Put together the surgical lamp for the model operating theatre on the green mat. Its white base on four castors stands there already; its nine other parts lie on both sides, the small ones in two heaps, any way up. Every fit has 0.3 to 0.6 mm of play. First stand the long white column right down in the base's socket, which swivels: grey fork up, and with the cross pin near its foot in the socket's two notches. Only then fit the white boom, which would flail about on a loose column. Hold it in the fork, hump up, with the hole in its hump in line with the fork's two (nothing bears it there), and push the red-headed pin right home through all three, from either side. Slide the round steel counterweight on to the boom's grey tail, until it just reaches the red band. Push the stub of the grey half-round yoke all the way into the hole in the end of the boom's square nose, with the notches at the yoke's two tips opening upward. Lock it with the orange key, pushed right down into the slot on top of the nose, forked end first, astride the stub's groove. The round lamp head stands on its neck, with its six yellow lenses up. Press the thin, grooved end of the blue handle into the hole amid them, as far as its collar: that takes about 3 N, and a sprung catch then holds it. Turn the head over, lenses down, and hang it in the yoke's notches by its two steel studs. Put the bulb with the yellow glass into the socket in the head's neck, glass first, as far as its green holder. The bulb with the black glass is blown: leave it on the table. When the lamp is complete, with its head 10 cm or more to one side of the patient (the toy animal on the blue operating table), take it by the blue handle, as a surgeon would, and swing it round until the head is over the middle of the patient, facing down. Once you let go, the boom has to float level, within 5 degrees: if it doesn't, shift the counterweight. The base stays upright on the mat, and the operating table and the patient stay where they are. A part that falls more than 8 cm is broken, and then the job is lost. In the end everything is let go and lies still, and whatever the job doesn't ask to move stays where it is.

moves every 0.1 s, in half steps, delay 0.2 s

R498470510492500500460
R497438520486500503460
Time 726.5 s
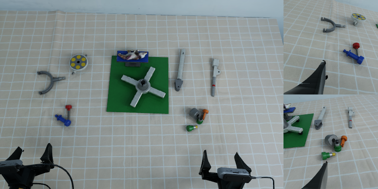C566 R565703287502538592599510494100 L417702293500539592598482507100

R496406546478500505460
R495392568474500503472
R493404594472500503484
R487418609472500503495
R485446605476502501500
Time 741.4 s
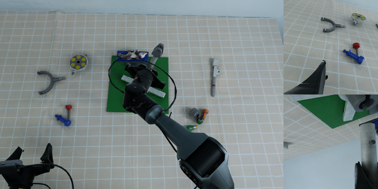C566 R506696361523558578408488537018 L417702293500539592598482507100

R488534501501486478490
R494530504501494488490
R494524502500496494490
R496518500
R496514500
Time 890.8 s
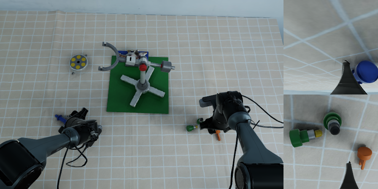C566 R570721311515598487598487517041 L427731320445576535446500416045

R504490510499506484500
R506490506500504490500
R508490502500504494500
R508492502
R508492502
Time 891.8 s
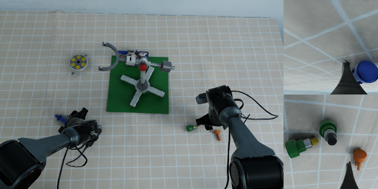C566 R571720313523596485597480515041 L427731320445576535446500416045

hold
hold
L500500498500498500460
L500500498498498500460
L502500498498500500469
L502502498498500500476
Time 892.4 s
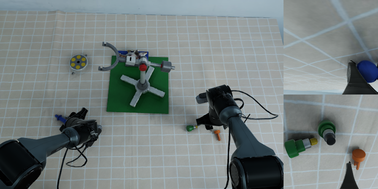C566 R571720313523596485597479515041 L427731320445576535447500416025

L504486500500500500476
L504470500500500500476
L504448500
L500428502
L496438502
L494460500
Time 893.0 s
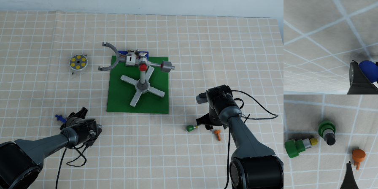C566 R571720313523596485597479515041 L428727319446577534447501415025

L494476500
L496482500
L496482500
L496482500
L496484500
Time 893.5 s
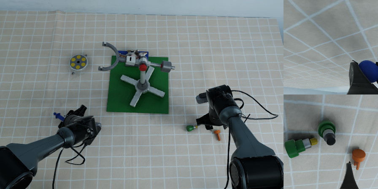C566 R571720313523596485597479515041 L428723319446577534447500415025

L498490500
L500496500
hold
hold
hold
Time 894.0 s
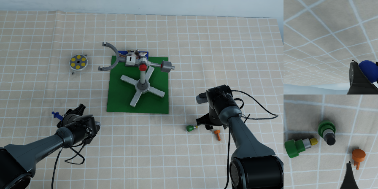C566 R571720313522596485597480515041 L427721320445576534447500415025

R502506500498498508500
R504510502495496516500
R506516504495494528500
R506522506494492536500
R504530504497492530500
R500534504501494522500
R500534504503496514500
R500526502502498510500
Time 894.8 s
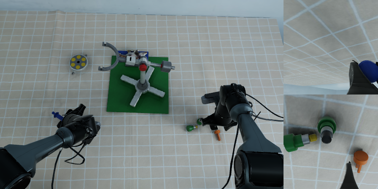C566 R573724312506598481598497518041 L427721319445576534447500415025

R500524498
R500522498
R500524496
R500524496
R498524498
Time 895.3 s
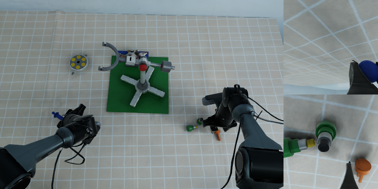C566 R573728312503598481598500519041 L427721319445576534447500415025

R498522498
R498518498
R498512498
R498508498
R498508498
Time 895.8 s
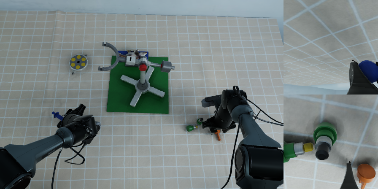C566 R573730312503598482598500519041 L427721319445576534447500415025

R498508500
R498508498
R500506500
hold
hold
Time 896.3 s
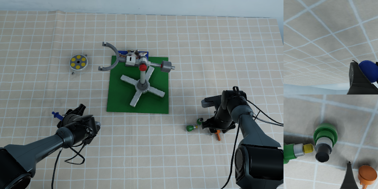C566 R573731312502598482598501519041 L427721319445576534447500415025

hold
hold
R498500498500500498460
R498500500500500498460
R498498500500500498473
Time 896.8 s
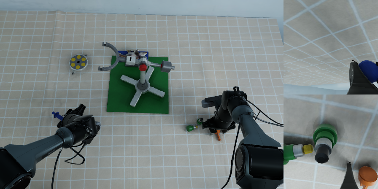C566 R573731312502598482598501519027 L427721319445576534447500415025

R498498500500500498480
R498484500500500500480
R496468498500500500480
R498446500
R500428500
R500442500
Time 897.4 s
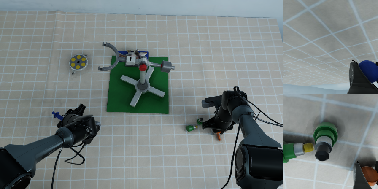C566 R573729311502598482598501519021 L427721319445576534447500415025

R498464500
R498482498
R498486500
R498488500
R498488502
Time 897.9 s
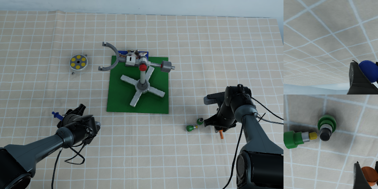C566 R573723312502598482598501519021 L427721319445576534447500415025

R498490502
R498492502
R498496500
hold
hold
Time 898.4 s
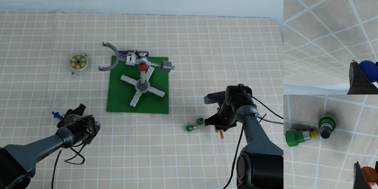C566 R573722312502598482598501519021 L427721319445576534447500415025

hold
R506488504514500493490 L500500500
R512478505527500485490 L498500502
R519460515551500477490
R527448527567500471490
R522434547579498474490
R513426561585494478490
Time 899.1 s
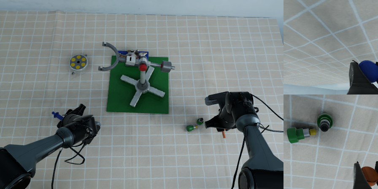C566 R575714313514599509597485518021 L427721319445576534447500415025

R492416578587488486490
R474406587588484492490
R450400591584476500490 L520492509510502496490
R432398589580470506490 L541484516517502489490
R412400580571464513490 L565474527529500481490
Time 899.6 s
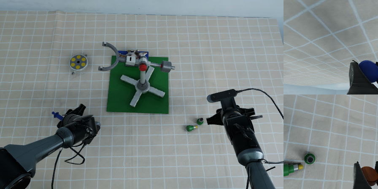C566 R572696328517576562594468513021 L428721320445576535447502415025

R397402571565460517490 L584464532537500474490
R384406552557456519490 L594458531539500470490
R378410538551454524490 L597456527538500468490
R371414520543450524490 L599454521538500466490
R366418511539446526490 L601452517536500464490
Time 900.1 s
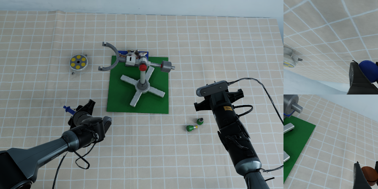C566 R554679340493548588592470524021 L443716325456574551449526418025

R362420511531444526490 L601448511534500460490
R361418515529442527490 L602446507532500458490
R361424527523442527490 L602444501530500456490
R363432533519440525490 L602444497528500457490
R364442539515438523490 L600442493526502455490
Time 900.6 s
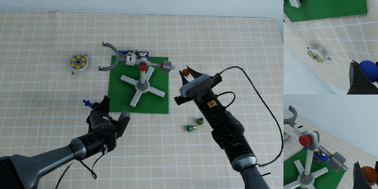C566 R529662344456522587584477549021 L463707327474569567459555427025

R362450541511434521490 L602442491526502455490
R360470539507430518490 L604440493524500453490
R360488535503426518490 L606442497522498451490
R387520522499436512490 L611450511518496451490
R416544510496448508490 L613460520516494453490
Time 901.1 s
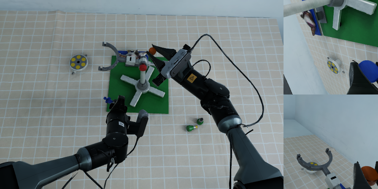C566 R500653356419505558556481581021 L485695326495561579482577439025

R458554504496468504490 L581478518511496469490
R482554503496482502490 L544490508505498484490
R494536498498492502490 L518498501502500494490
R498518496 L510500500
R500510496 L510502500
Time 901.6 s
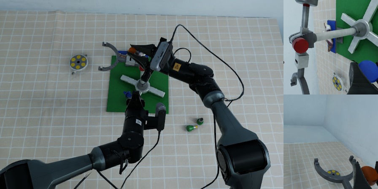C566 R492661357410504543542484589021 L497692329502557582495582443025

R500508496 L510502500
R500508496 L508502500
R500508496 L504500500
R500508498
R500506500
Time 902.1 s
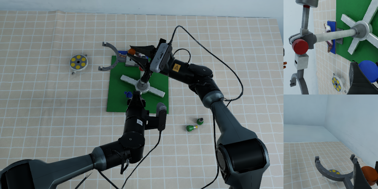C566 R492661357409503542541484590021 L497692329502557582496582443025

R502504502
hold
hold
hold
hold
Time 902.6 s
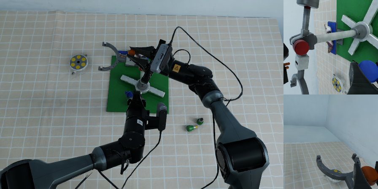C566 R492662357409503542541485590021 L498692329502557582496582443025

hold
R504480508500510500490 L472498493494506500490
R511458513500520500490 L443496487486514499490
R520426531498540500490 L411498472480526497490
R524398543496556504490 L392500463478532495490
R526390549488566509490 L418516460480538493490
R528390549485570515490 L452532460482542493490
